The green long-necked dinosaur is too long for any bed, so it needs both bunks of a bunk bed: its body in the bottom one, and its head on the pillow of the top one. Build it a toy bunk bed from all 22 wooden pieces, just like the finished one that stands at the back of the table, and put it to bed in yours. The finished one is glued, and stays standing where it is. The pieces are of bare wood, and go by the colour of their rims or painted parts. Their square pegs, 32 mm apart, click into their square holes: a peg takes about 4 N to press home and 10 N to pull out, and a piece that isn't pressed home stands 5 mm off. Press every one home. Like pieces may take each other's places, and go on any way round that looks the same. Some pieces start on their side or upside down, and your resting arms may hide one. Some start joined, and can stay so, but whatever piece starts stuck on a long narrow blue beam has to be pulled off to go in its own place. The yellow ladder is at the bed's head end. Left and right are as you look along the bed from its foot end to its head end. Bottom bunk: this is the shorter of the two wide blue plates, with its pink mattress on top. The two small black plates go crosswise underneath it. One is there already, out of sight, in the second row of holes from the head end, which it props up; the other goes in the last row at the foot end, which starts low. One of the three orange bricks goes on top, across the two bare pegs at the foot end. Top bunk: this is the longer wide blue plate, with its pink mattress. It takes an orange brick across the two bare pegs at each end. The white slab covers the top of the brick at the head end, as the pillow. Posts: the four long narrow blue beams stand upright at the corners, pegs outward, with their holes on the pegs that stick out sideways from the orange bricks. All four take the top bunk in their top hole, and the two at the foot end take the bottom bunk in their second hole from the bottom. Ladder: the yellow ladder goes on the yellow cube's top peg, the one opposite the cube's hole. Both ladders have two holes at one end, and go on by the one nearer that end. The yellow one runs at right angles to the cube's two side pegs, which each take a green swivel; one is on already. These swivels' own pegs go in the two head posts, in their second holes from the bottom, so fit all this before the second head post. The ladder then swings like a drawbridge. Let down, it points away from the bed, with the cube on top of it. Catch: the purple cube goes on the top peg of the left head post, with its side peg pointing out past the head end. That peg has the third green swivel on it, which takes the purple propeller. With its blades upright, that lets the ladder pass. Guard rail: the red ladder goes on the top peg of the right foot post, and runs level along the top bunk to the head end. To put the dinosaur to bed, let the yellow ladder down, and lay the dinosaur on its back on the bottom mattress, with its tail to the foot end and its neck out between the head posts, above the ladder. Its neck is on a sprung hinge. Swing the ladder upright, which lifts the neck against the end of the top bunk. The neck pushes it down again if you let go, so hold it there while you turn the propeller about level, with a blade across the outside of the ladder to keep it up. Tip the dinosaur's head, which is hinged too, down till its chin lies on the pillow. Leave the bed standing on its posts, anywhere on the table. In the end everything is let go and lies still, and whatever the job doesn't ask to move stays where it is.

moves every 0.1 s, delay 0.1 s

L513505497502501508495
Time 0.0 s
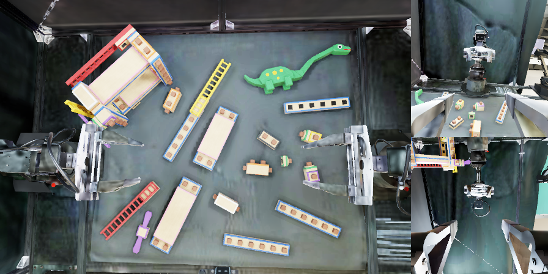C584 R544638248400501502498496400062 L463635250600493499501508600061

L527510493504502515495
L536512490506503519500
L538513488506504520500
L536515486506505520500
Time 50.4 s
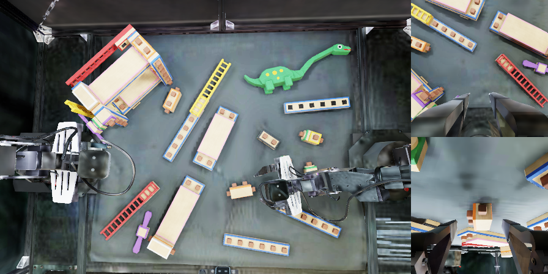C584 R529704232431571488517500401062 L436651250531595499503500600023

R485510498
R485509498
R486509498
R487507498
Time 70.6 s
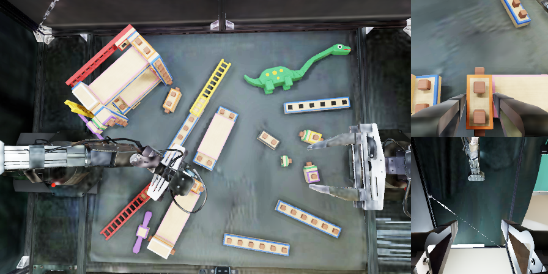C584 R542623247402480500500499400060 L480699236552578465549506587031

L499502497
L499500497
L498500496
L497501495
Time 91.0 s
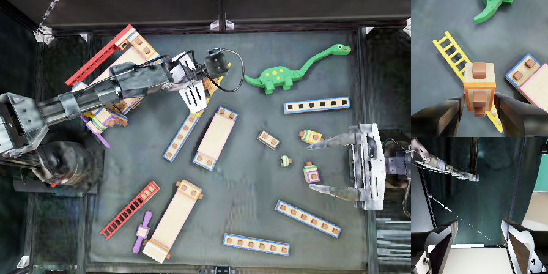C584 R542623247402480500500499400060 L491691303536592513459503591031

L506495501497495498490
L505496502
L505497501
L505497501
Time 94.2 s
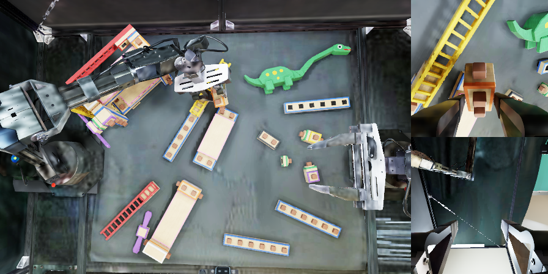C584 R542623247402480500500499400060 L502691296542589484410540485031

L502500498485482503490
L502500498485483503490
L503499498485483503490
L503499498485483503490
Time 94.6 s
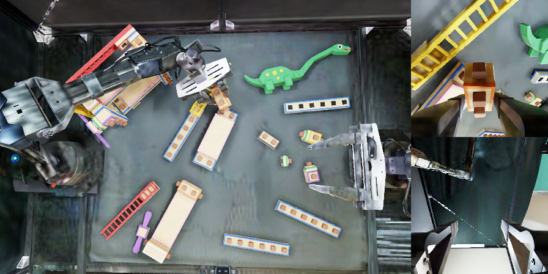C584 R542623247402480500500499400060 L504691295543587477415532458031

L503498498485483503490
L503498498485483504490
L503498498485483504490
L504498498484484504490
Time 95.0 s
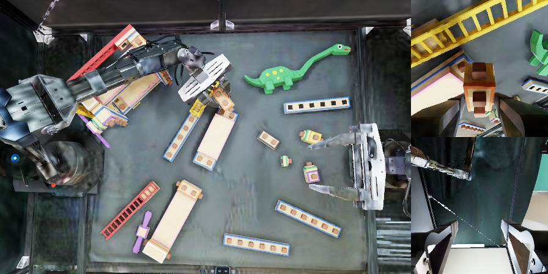C584 R542623247402480500500499400060 L506690294545585472425519436031

L503498498484484504490
L503497499484484505490
L503497498484484505490
L504496498483484505490
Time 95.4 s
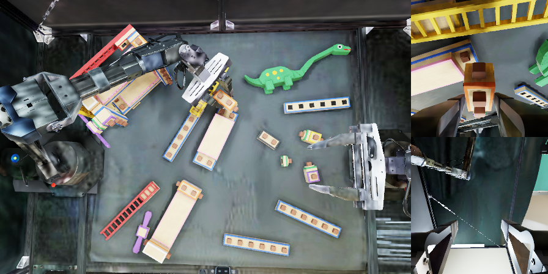C584 R542623247402480500500499400060 L508690293547582466437504422031

L503496498483484505490
L503496498483484505490
L501502499489490503490
L499508499494495501490
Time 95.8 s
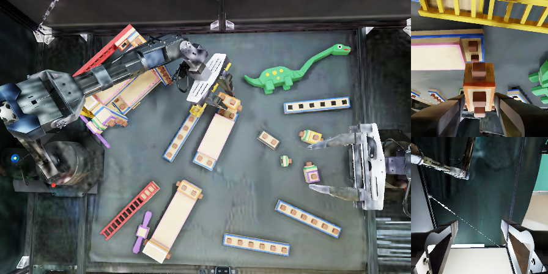C584 R542623247402480500500499400060 L509689293550577461453486413031

L498512499497498501490
L496512499
L495510498
L495509498
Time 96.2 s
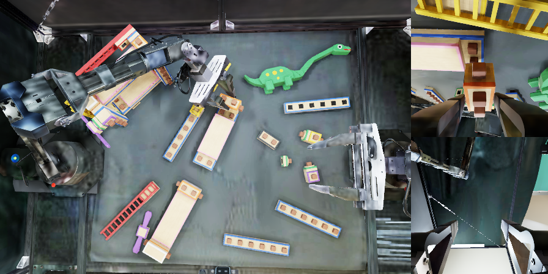C584 R542623247402480500500499400060 L510692293551577460456483412031

L495509497
L495510497
L495511497
L495509497
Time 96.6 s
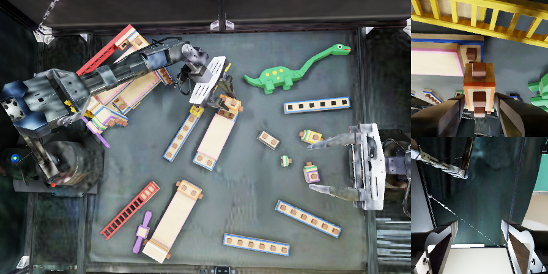C584 R542623247402480500500499400060 L510694293551576460456483412031

L495506497
L495503497
L495503497
L495502497
L495502497
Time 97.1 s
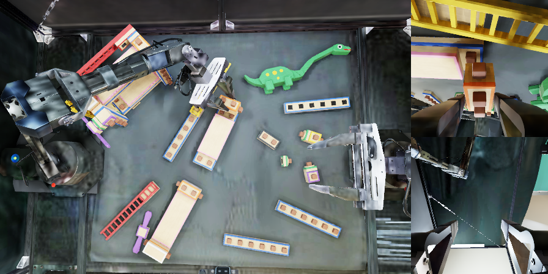C584 R542623247402480500500499400060 L510696293551576460456483412031

L496501498
L498499500
hold
hold
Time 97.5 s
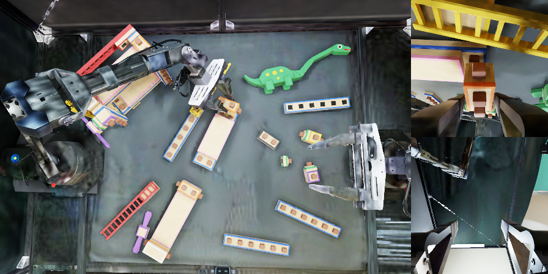C584 R542623247402480500500499400060 L509696292550576459456481412031

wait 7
L500502499
L500504499
L500507498
L499508498
L499507497
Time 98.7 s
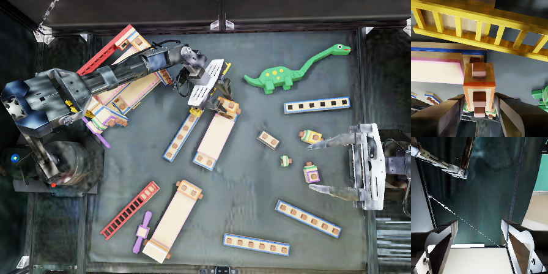C584 R542623247402480500500499400060 L509697292550576459456482412031

L499505497
L499503496
L499502495
L499501494
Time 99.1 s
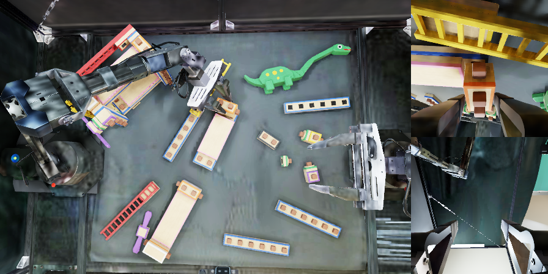C584 R542623247402480500500499400060 L508699291550576459457481412031

L500499494
L500498494
L500498493
L501498493
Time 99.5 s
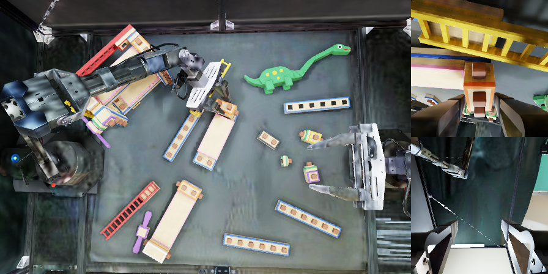C584 R542623247402480500500499400060 L507699291550576459457481412031

L500500493
L501500493
L501499494
L502500495
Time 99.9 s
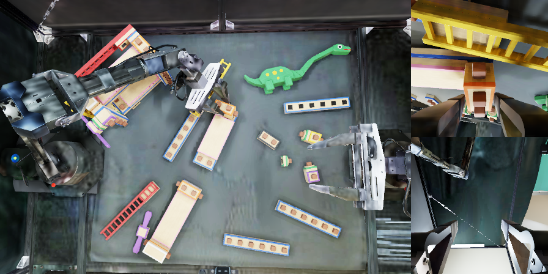C584 R542623247402480500500499400060 L507699290550576460457481411031

L502499495
L502499495
L502499495
L501499495
L501499496
hold
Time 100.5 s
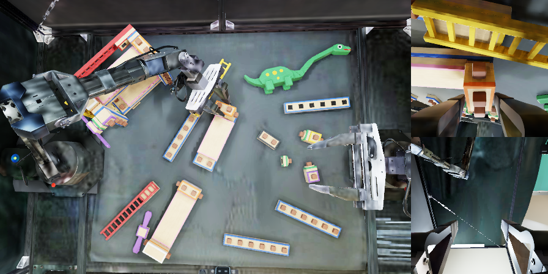C584 R542623247402480500500499400060 L507699289550576459457482412031

hold
hold
hold
L500501500
L500502500
L500502500
L500502500
L500502499
L500502499
L499502499
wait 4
L500502500
L500503501
L500502500
L500502500
L500502500
L500502500
hold
L500502500
L500502500
L500502500
hold
hold
hold
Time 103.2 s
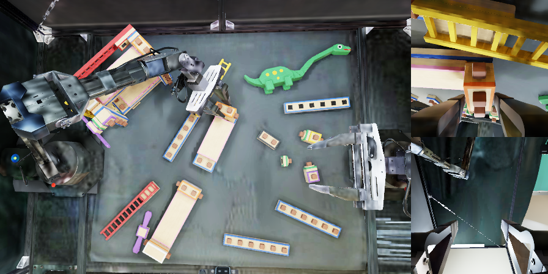C584 R542623247402480500500499400060 L507699289550576459456482412031

hold
L501501499500501500490
L502501499
L503500498
L504500498
L505499497
L506499496
L506499496501501500490
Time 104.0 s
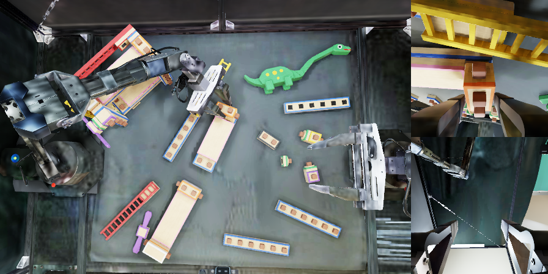C584 R542623247402480500500499400060 L508699288550576459456482412031

L506499496
L505500496
L504500497501501499490
L502499499502501498490
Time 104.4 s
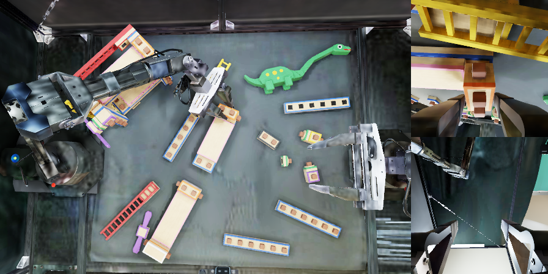C584 R542623247402480500500499400060 L509700287549577459455482413031

L503499499502501498490
L502500499504501500490
L501501498505501502490
L501500498507502503490
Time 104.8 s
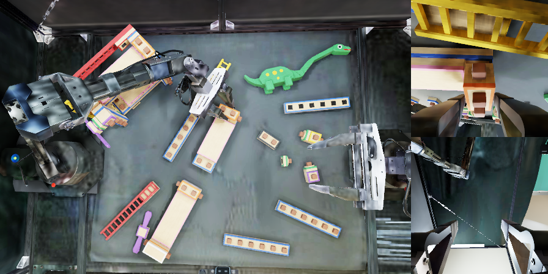C584 R542623247402480500500499400060 L510700287549578461454485413031

L501501498507502504490
L501501499506501504490
L501500500505500505490
L501500500504499506490
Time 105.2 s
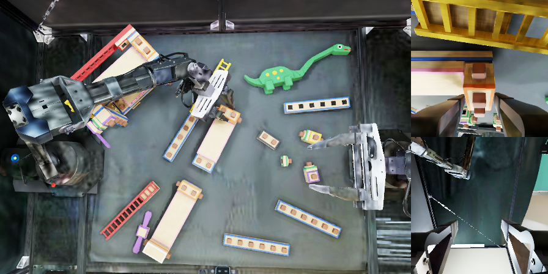C584 R542623247402480500500499400060 L510701286544583465454488412031

L501500501504499506490
L500501502503499504490
L500501502502498502490
L500501502
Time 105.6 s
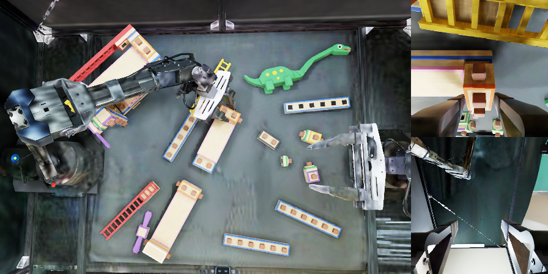C584 R542623247402480500500499400060 L510701286540586468455488411031

L499501502
L499500502
L499500502
hold
L499501502
L499501502
hold
L499501502
L494513498500501503490
L489523495500502506490
L489523495500502506490
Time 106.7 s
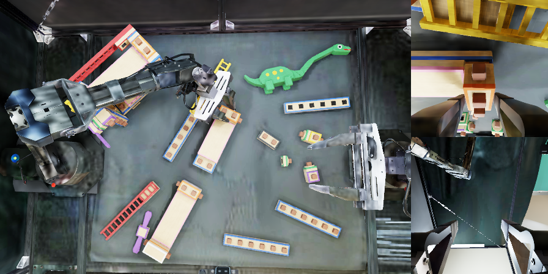C584 R542623247402480500500499400060 L510702286540586468455488411031

L487524494501502505490
L485528493502503506490
L486525494501503508490
L487524494500503511490
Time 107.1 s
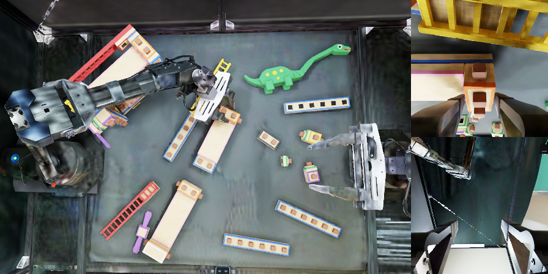C584 R542623247402480500500499400060 L510703286540586469456489411031

L487524494497503510490
L486524495494503507490
L486524495496502504490
L486524495498501502490
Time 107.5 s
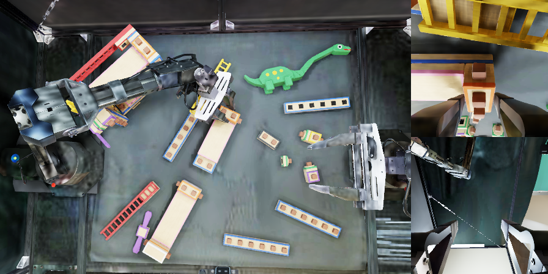C584 R542623247402480500500499400060 L510703286539586468455487412031

L486524494501502504490
L486524494502502507490
L486524494501502508490
L486524494500503508490
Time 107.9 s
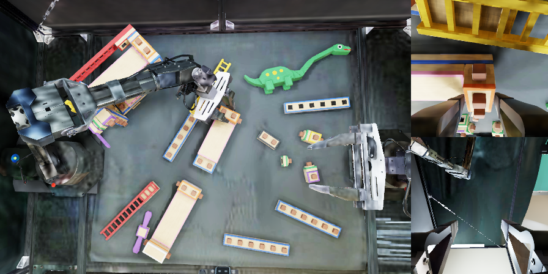C584 R542623247402480500500499400060 L510703286541586468455488411031

L494510497500501504490
L503496500501500499490
L502497500
L500500499
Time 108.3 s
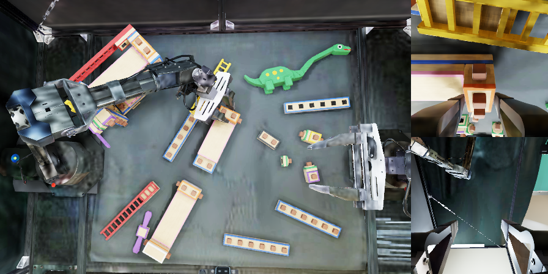C584 R542623247402480500500499400060 L510703286540586468455488411031

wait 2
L500500499500500500524
L500500499500500500524
L500500499500500500520
hold
L500499502
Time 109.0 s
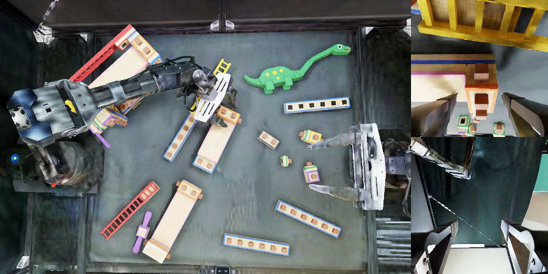C584 R542623247402480500500499400060 L510703285540586468455488412053

L499499502
L500499502
L499490503
L498482504
L497472507
L497463510
L495454513
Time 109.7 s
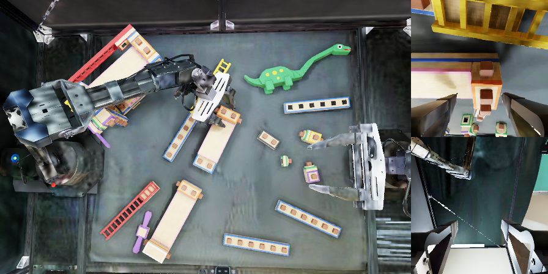C584 R542623247402480500500499400060 L508699285538586467455486412053

L493447514
L492447497503505499460
L491451479505511500460
L494466464505514501472
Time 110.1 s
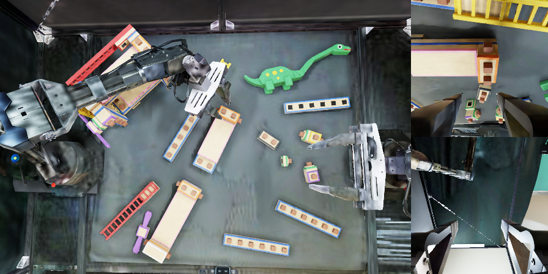C584 R542623247402480500500499400060 L504684285536587467451488414021

L498479456505515501491
L500488455505515501500
L497493458506515501500
L496496458506515501500
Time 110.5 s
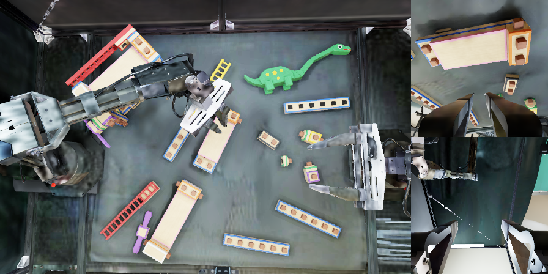C584 R542623247402480500500499400060 L504680269527590466436491424012

L494498459505515501500
L492499458505515501500
L491499459505516501500
L491499461505515500500
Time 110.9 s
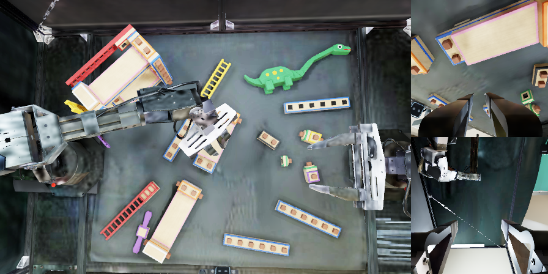C584 R542623247402480500500499400060 L502681255519592467424493436012

L489500461505515500500
L488500461506516500500
L488499463505515500500
L486499463505516500500
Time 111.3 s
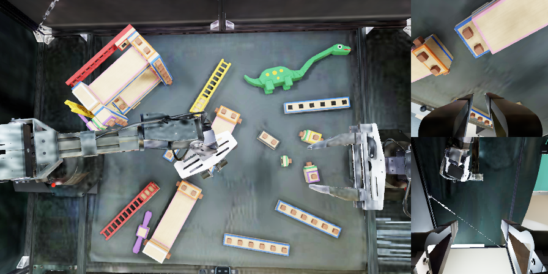C584 R542623247402480500500499400060 L498682241512595470413495450012

L484500464506516500500
L484499467505515500500
L483500467505516500500
L481500467506516500500
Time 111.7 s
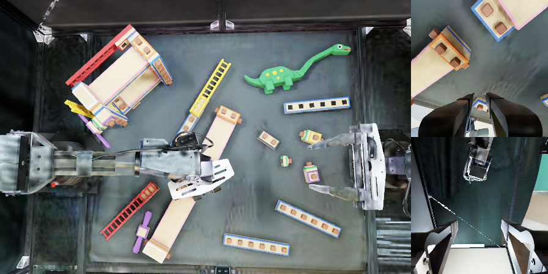C584 R542623247402480500500499400060 L493683228506596473406496467012

L482500471505515499500
L480499470505516499500
L479500469506517499500
L481499474505514499500
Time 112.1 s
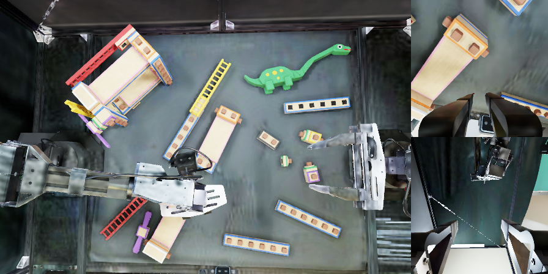C584 R542623247402480500500499400060 L486684217501598479401498484012

L479499472505515499500
L477500472506517499500
L480499478505515499500
L477500476505516498500
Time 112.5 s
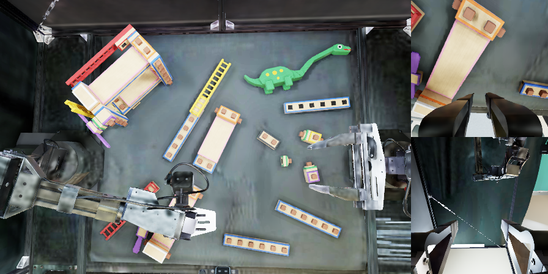C584 R542623247402480500500499400060 L478685207498599484400498503012

L475500475506517498500
L480499480505514498500
L477499478505516498500
L474499478505518498500
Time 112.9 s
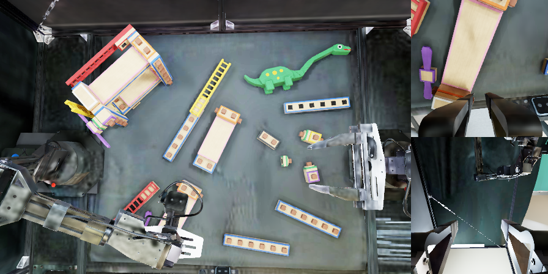C584 R542623247402480500500499400060 L471685200497599490402499518012

L479500484505514498500
L478500483504514498500
L480500487504514498500
L480500487504514498500
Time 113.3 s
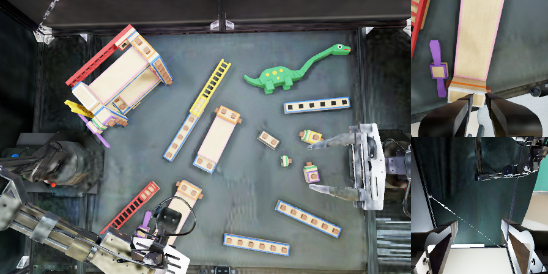C584 R542623247402480500500499400060 L463686193497600496407499537012

L486499491503509498500
L490503494503507498500
L493506496502506498500
L494507496502505498500
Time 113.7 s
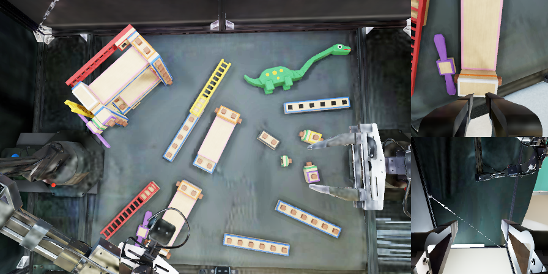C584 R542623247402480500500499400060 L458687190498600499411499545012

L494507495502505499500
L496504497501504499500
L498506499
L500508500
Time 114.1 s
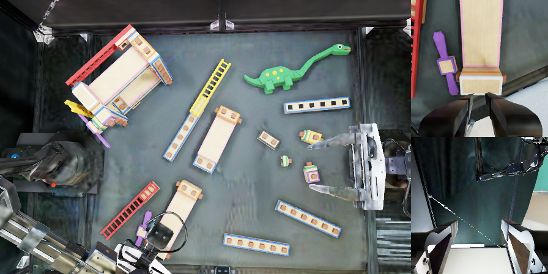C584 R542623247402480500500499400060 L456689188499600500413499549012

L501509500
L501511501
L501508501
L500506501
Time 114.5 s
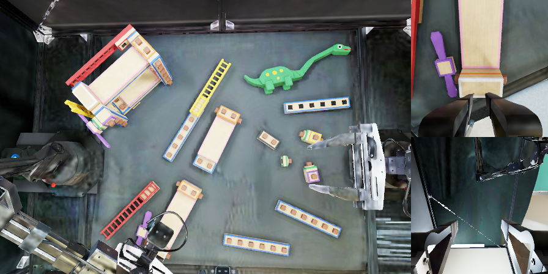C584 R542623247402480500500499400060 L456690188500600499413500549012

L501504501
L500504501
L500503501
L500503501
L501502500
hold
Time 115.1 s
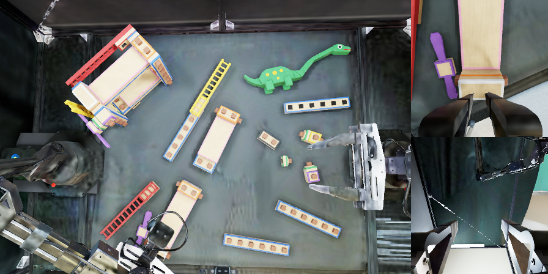C584 R542623247402480500500499400060 L456692188499600500413499549012

hold
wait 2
L500503499
L500507498
L500510498
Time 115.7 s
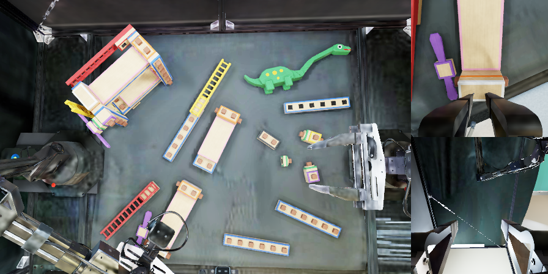C584 R542623247402480500500499400060 L456692188499600501413499550012

L499512499
L498513501
L497512502501500501500
L496512503
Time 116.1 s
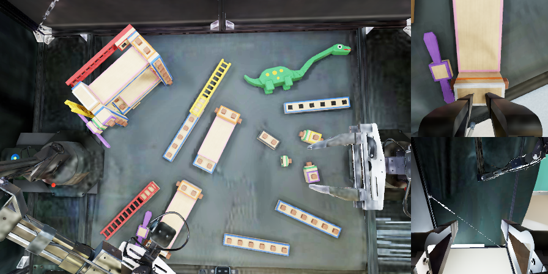C584 R542623247402480500500499400060 L456696187500600500413500550012

L495512503502500502500
L494512504503500503500
L493514506504499505500
L493515506504499506500
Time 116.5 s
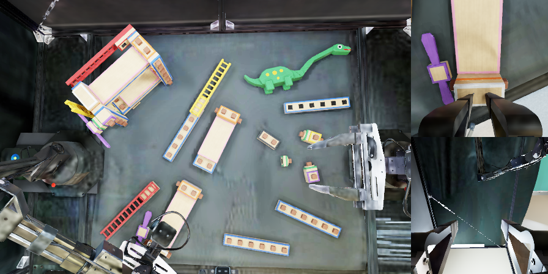C584 R542623247402480500500499400060 L456697188500600501414500550012

L493513505502499504500
L494513504500500502500
L493513505501499501500
L493513505503499501500
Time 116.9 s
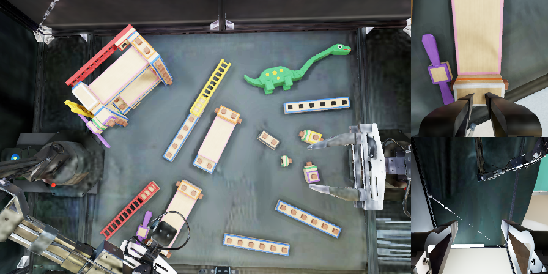C584 R542623247402480500500499400060 L456697188500600500414500550012

L493513504505499503500
L493513505506499505500
L493513504504500505500
L494513504502499504500
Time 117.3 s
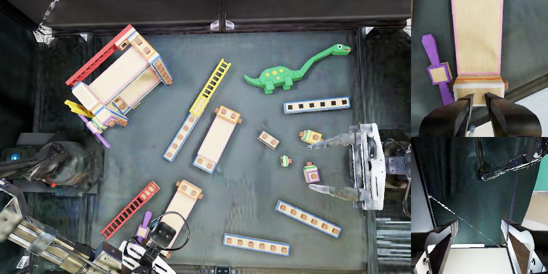C584 R542623247402480500500499400060 L456697188501600502414500550012

L493513504501499504500
L493513505502499504500
L493513504502499504500
L494512505502499504500
